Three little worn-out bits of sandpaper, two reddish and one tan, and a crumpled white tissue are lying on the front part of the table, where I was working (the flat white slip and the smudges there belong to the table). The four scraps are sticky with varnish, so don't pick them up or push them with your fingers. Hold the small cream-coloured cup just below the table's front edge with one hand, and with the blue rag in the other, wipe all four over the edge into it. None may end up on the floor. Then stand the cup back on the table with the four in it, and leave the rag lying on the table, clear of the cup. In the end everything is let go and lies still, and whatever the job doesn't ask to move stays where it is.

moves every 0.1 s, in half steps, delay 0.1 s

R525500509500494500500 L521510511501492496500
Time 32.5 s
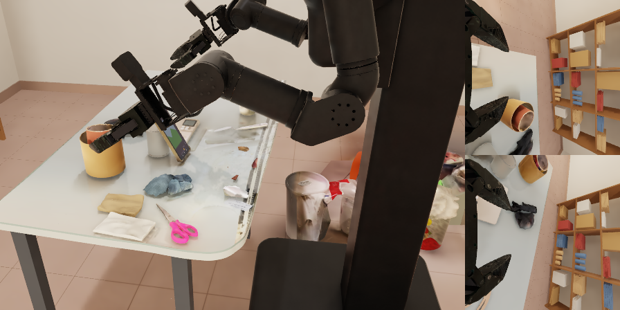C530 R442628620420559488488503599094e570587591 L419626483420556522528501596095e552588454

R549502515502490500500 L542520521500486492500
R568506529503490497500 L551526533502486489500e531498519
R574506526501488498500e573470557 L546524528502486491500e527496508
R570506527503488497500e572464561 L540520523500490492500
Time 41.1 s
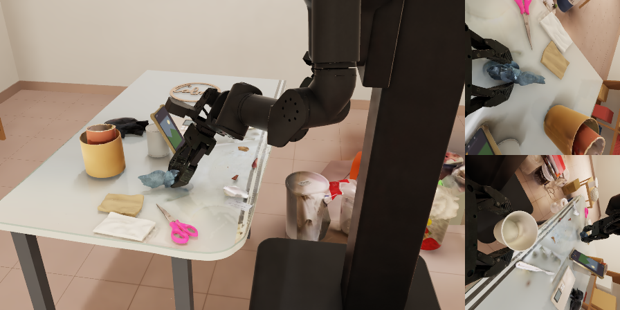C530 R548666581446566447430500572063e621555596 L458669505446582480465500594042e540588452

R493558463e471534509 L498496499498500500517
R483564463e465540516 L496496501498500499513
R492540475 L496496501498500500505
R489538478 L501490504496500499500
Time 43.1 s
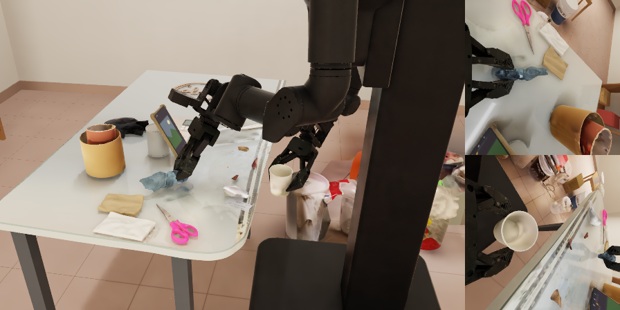C530 R533697537446566448431501572063e599578586 L461666506450581469466514593018e539589456

R480494451 L500498502500500500482
R482494451 L500498502500500500482
R484500448e485508497
R480494439e482510500
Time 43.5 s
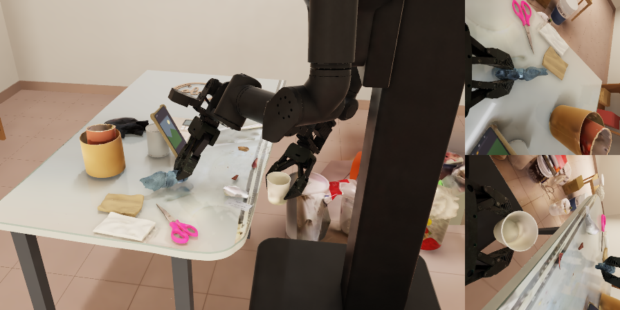C530 R530697527446566449432501573063e597579583 L461666506450581469466514593018e539589456

R484494450
R489496472
R490496474
R490498476e486506509
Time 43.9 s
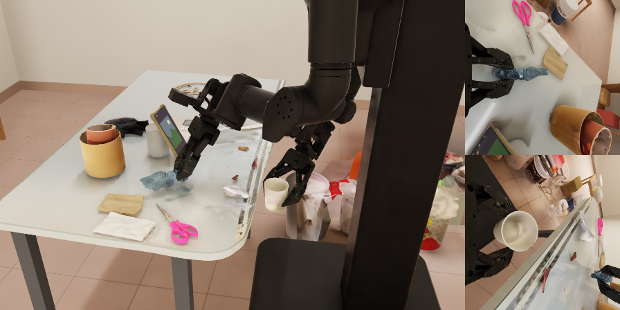C530 R528697520446566448431500572063e594580583 L461666506450581469466514593018e539589456

R490498476e483508514
R495500481
R492500485 Le510502506
R494500485 Le510502506
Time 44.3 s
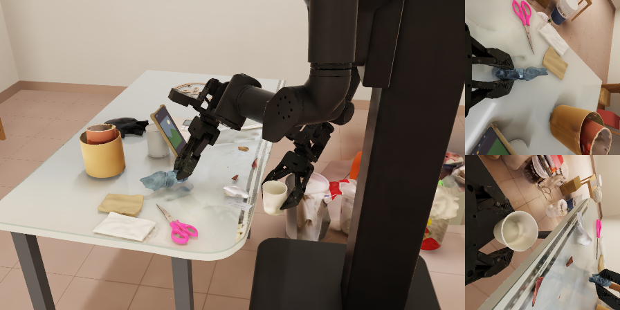C530 R527697516446566448431500572063e592581584 L461665506450581469466515593018e539589456

R494498483e487506507
R496500484e484506512
R496500491
R498500499
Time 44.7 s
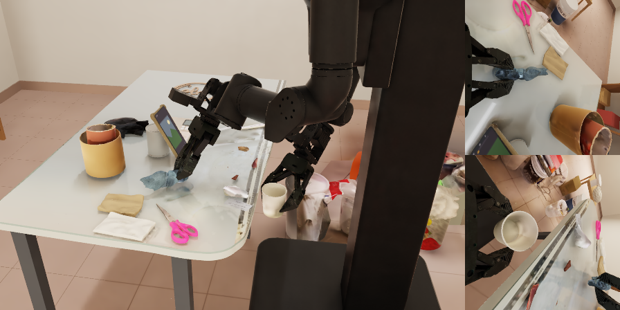C530 R526696513446565447431501572063e590582584 L462666506450581469466514593018e540589457

hold
hold
hold
hold
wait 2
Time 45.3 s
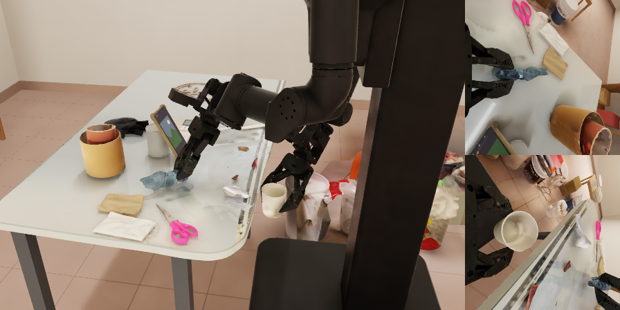C530 R526697513446566447431500572063e590582584 L461666506450581469466514593018e540589457

hold
hold
hold
hold
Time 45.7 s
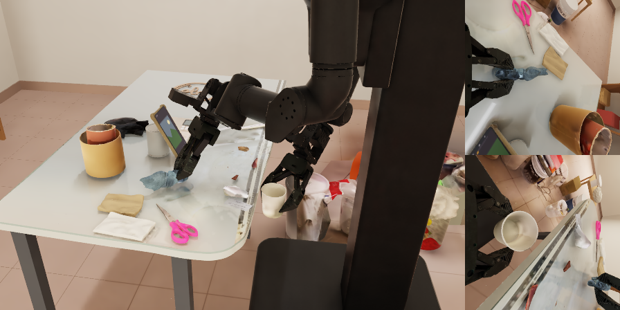C530 R526697513446566447431500572063e590582584 L461666506450581469466514593018e540589456

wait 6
R499500494 L501492496500510498490
R497500488 L502482491501518496490
R496500484 L500472484501528494490
R494500483 L502466483501534494490
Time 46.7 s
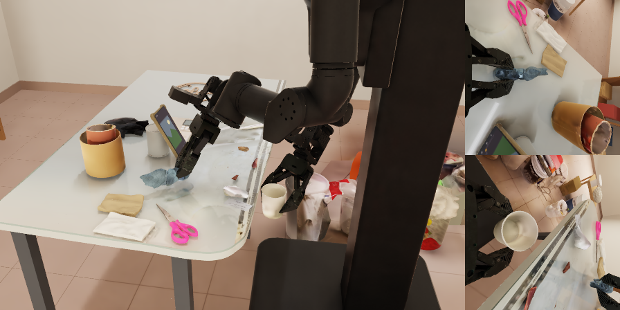C530 R525696512446565447431500572063e589582584 L463663506450583476479514597018e539588450

R494500485e485506506 L499466480501534494490e493482436
R494500485e483506508 L500470482503536493490e495480442
R495500487502498501490 L506478482502534491490
R495502487 L510482479500534492490
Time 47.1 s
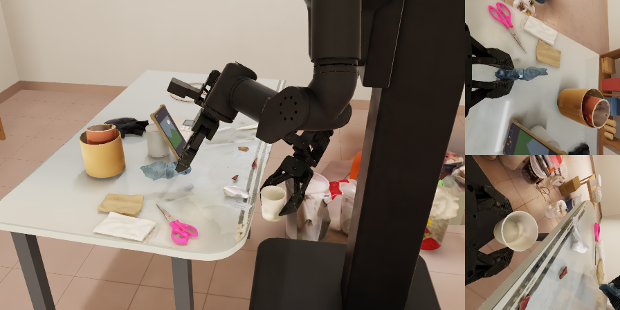C530 R525697510446566448431500572063e588583584 L464657503451587491505513599017e536583438

R496498482 L508486484501536494490
R494498483e482506504 L506488480501536494490
R494500485e479508507 L508490482501536494490
R494500485 L508492482501534494490
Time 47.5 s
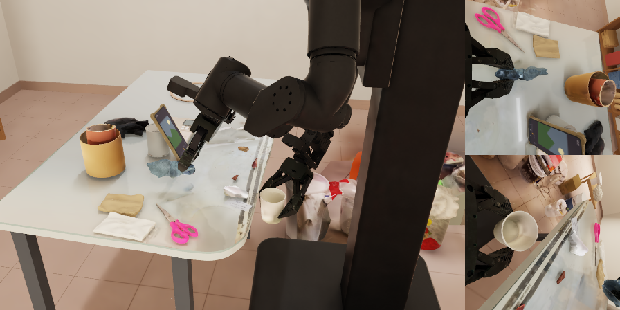C530 R524696506445566448431500573063e586584583 L467655500455589505532510594017e531577427

R495502487 L512496483500534492490
R495502487 L512498483500536492490
R494500485 L512496483501536494490
R494500485 L510496481499536494490e479468472
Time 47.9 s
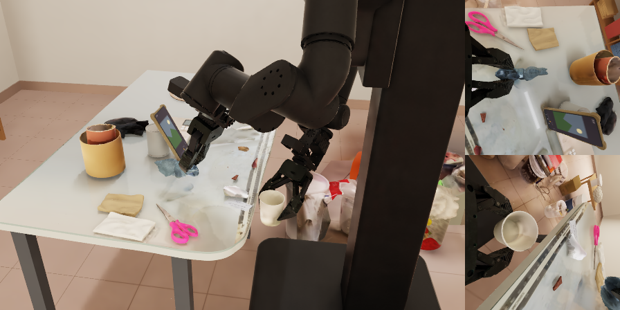C530 R523696504445566448431500573063e584585582 L471655498464592518556506582017e526570419

R496500484e482506500 L512498483499536494490e478468476
R494500485e478506503 L510498483501534494490
R494502485 L512498481500534492490
R493502489 L512498483500536492490
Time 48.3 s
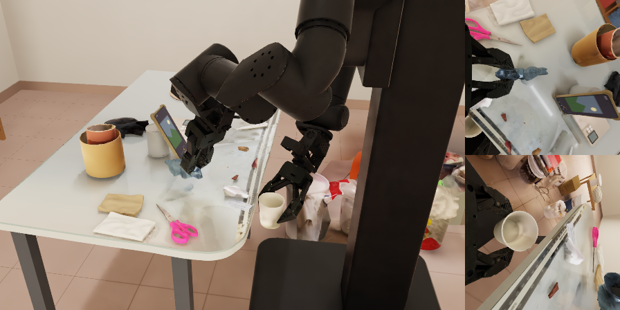C530 R523696501445566448431500572063e582585581 L474655496476593527576501565017e521563414

R494500485 L510496483501536494490
R494500485 L512498483499536494490
R494500485 L514498482501536494490
R494500485e481506498 L515498484500534492490
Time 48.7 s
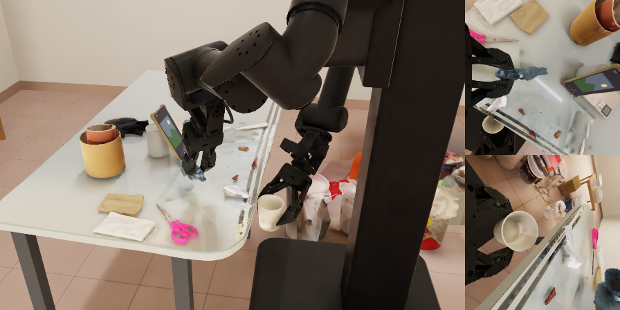C530 R522696498445566448431500572063e580586580 L478655494490594533591495542017e516556410

R494500485e477506499 L514500482500534492490
R494500485 L513498485501536494490
R493502487 L513502478501534494490
R494500485 L514504482500534492490
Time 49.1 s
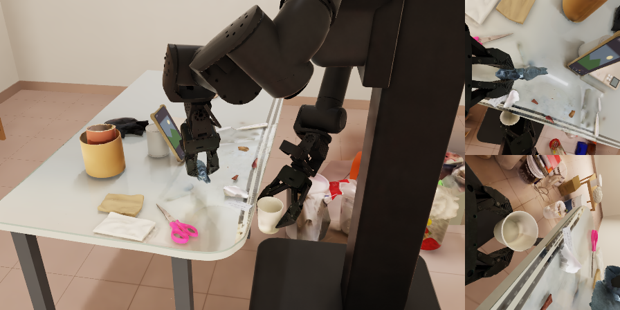C530 R522696495446566448431500572063e578586579 L482654491504594535598489517017e512551409

R494500485 L514510480498534492490
R494500485 L512512483501534494490
R495500489e483504498 L513528485501526494490
R497500495e482504504 L509542486499518496490
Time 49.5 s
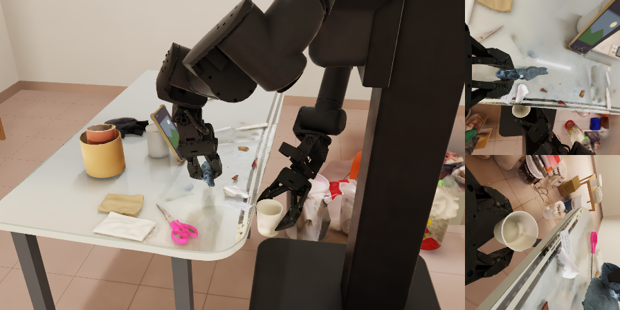C530 R521696492445566449432500573063e576587577 L485657488517593533598484493017e510550409

L519544492499508496490
R497502503 L525538494
R499502502 L536524494
L542510494
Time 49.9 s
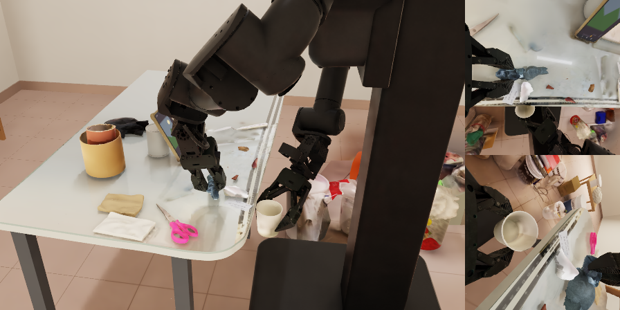C530 R521696492445566448431500572063e575587578 L489664488520593532598483489017e510551410

L540502495
L527502494
Re485502508 L521502495
Re484502510 L519502493
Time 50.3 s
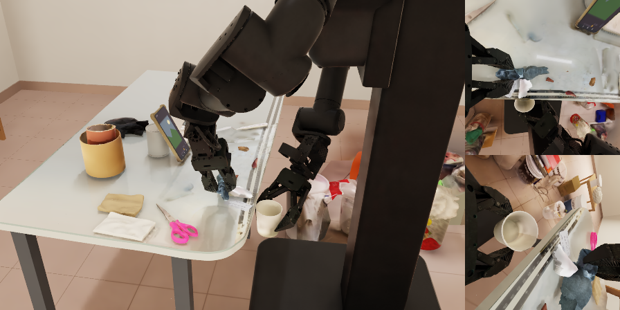C530 R521696492445566449432500573063e574587578 L494664488520593532598483489017e512551409

L521502493
L521502493e515502492
L519502493e515502492
L519502493
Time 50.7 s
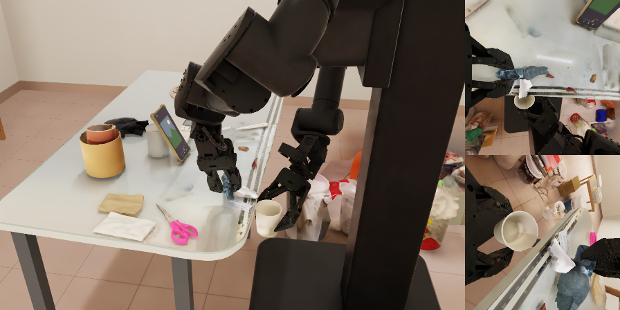C530 R521696492445566448431500572063e573587579 L498664488520592532598483489017e514551408

L515502492
L506502492
L503502493
L501502494
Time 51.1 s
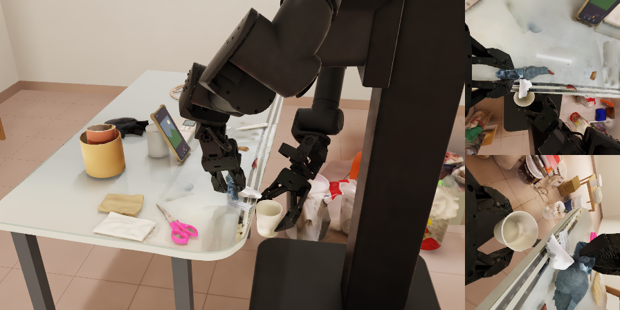C530 R521696492445566448431500572063e573587579 L500664487520592532598483489017e515551408

L501502494
L501502496
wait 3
R495498497 L512500497
R492498492500502498490 L524500496
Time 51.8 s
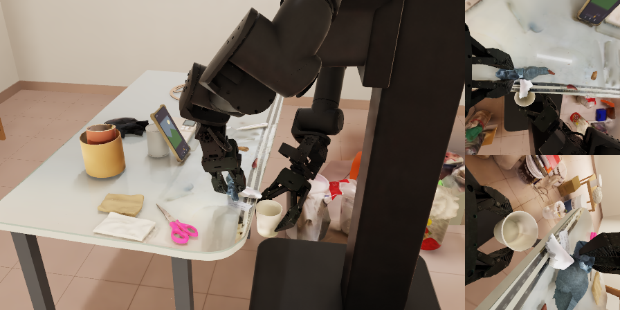C530 R521697493445566448431500572063e573587579 L500664487520593532598483490017e515551407

R494498491 L532500497
R494494491 L533500499
R497496497 L533500499
R497498497 L533498499
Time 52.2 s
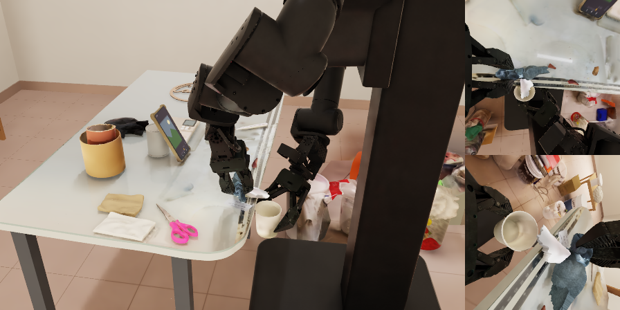C530 R520696492446566449431500573063e572588578 L506665486519593532598483490017e517550406

L532498497
Re487502505 L533500499
Re485502506 L513478501
L493456504
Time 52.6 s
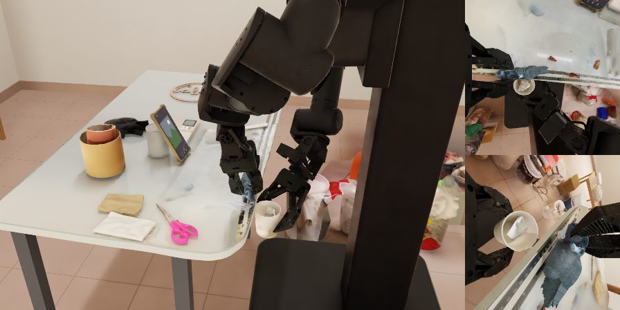C530 R520696491446566448432501573063e572588579 L511663485521593531598482490017e518550405

R503502520 L460456524502506501490
R508500533 L445466544503510503490
R507502539 L441472553503510503490
R508500535 L443482554500512502490
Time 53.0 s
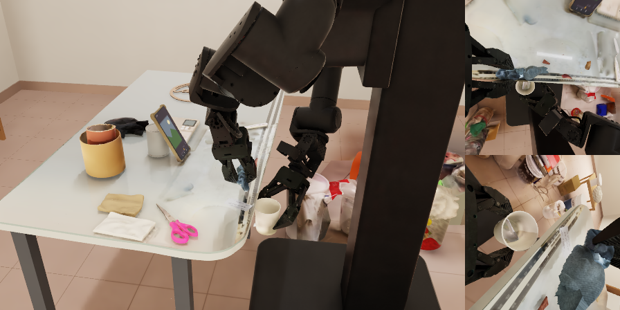C530 R520696496446566449431500573063e572587583 L504656491523593531597482484017e514550408

R508500535 L442490559500514502490
R509500537 L443492565503514503490
R505500523 L462494540503508503490
R506500527 L467510536500508502490
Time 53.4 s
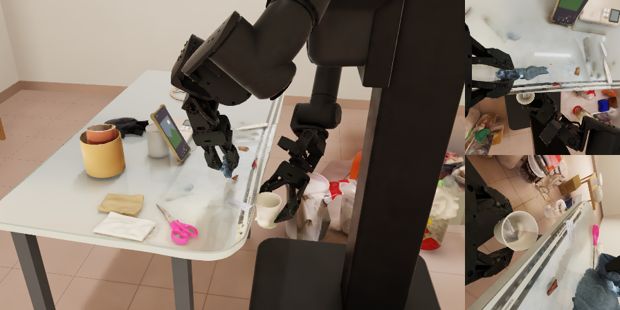C530 R521697503445566449431500573063e573587589 L494655501524593529596483476017e506555416

R509498537 L463524544500512500490
R509502537 L467516543502510500490
R506502515 L483528516
R501496498 L497546505e510526516
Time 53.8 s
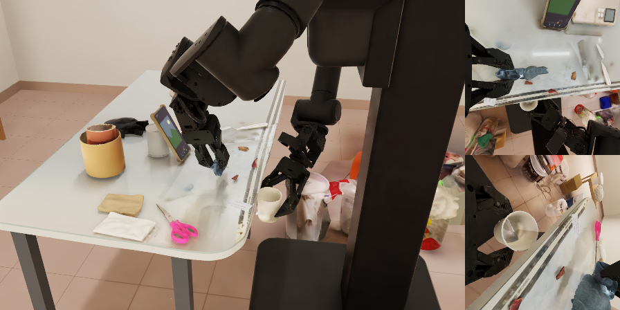C530 R522697509445566449431500573063e574586592 L489660506525593528594483471017e503559422

R501496496 L528536498e521522503
L552514496
L534502498
L532500495
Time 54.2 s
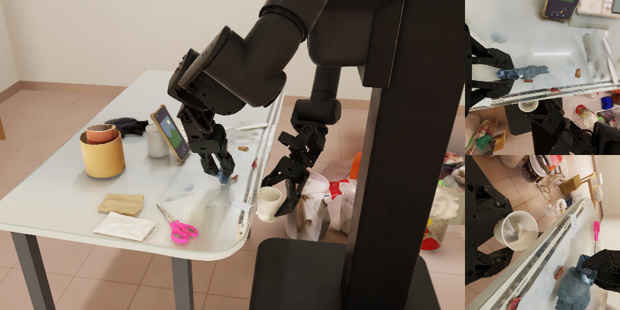C530 R522696508446566449432500573063e574586593 L495664506526593528594482471017e505561422

L532500495
L537500493
L524500496
L520500497
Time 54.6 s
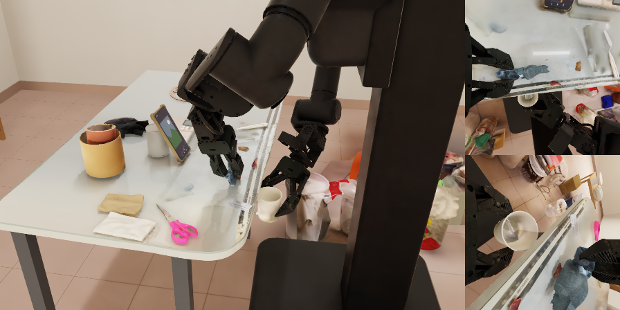C530 R522696508446566449432500573063e574586593 L500664505526593528594483471017e507561420

L520500497
L522500497
Re488502503 L522500497
Re488502503 L522500497
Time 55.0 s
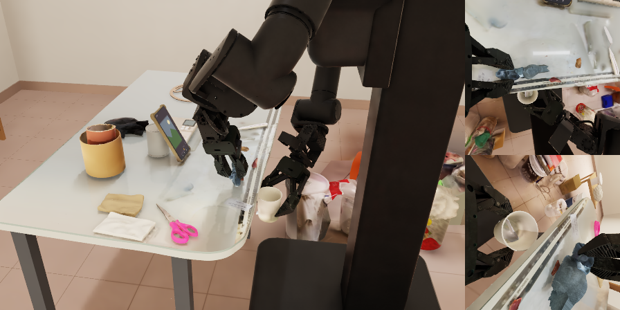C530 R522696508445567449432501573063e574586593 L503664504525593528594483471017e509561419

L522500497
L520500497
L514500499
L510502498
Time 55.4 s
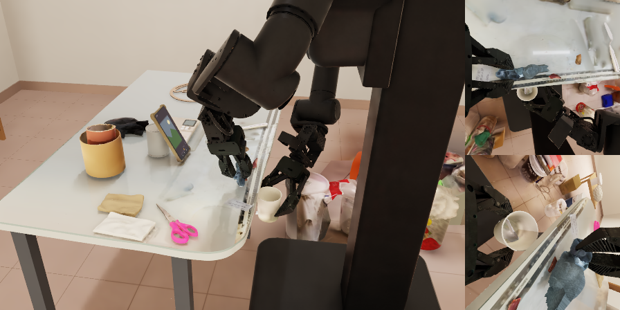C530 R522696508446566448432500573063e573586593 L505664504525593528594483471017e509561418

L506500499
L506500501
L506500501
L504500501
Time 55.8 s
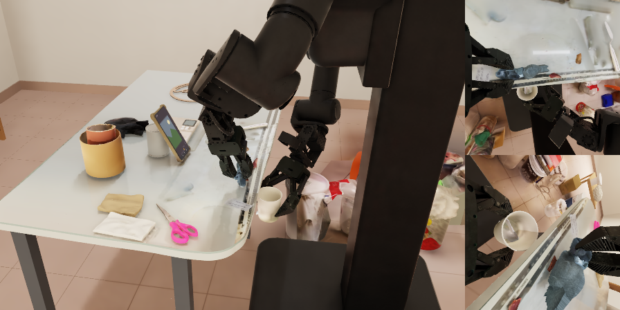C530 R522696508446566449432500573063e573586593 L506664503526593528594483471017e510561418

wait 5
R503502505499498502490 L516500498
R506504509 L528500496
R508504506 L537500493
R504500501 L535502490
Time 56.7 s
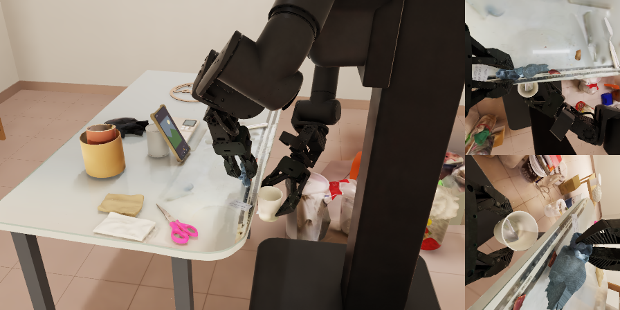C530 R523697510445565448431500573063e573586593 L510664503526593528594483471017e511561417

L535502490
R501498498 L537502489
R501498496 L537500489
R501498496 L537500489
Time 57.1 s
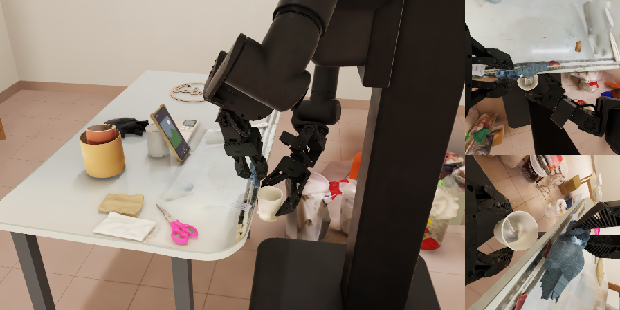C530 R523697510445565448431500573063e573586594 L517664502526593528594483471017e513561415

R501498496 L517472494
L500444498
R503500512 L468450528
R505500523 L449468553
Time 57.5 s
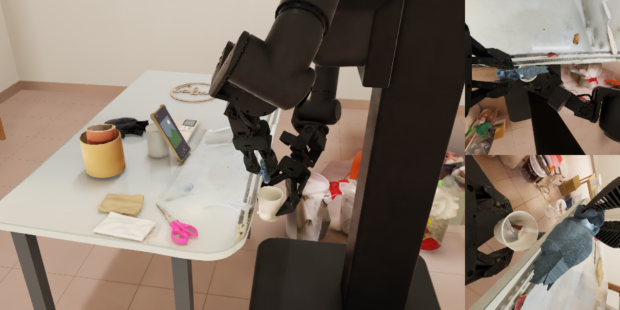C530 R523696510445565447431500572063e573586595 L519657502527592526594481471017e513561416

R508502533 L446476566
R506502536 L446486566
R504502536 L446494568501498504490
R504502536 L448498568
